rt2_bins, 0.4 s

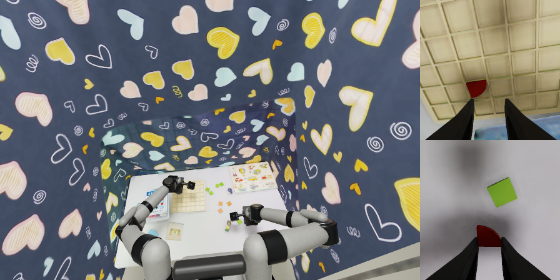R 295 -235 40, 1 -1 -100, 100 0 1, 23. L 514 161 46, 3 -3 -100, -98 19 -4, 31. Camera -87 -1 1164, 67 -4 -74, -8 -100 -1

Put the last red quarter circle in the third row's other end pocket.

0 153 156 129 128 127 127 202 116 136 138 123 121 102 180
